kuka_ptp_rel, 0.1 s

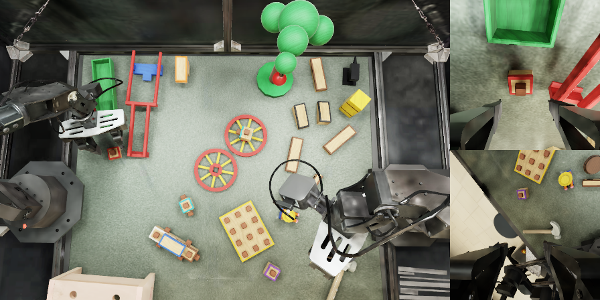R joints -3 -16 15 24 89 36, -79 -182 273, -43 5 -90, 72 -59 -38, 43. L joints 54 -5 47 -16 61 -38, 134 299 54, -32 -10 -94, 24 -97 2, 48. Camera 14 -3 861, 15 1 -99, 1 -100 0

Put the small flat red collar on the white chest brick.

R: GRIP(43.1)
L: PTP_REL {A1 -0.10, A2 -0.22, A3 0.09, A4 -0.01, A5 0.01, A6 -0.10}
L: GRIP(49.0)
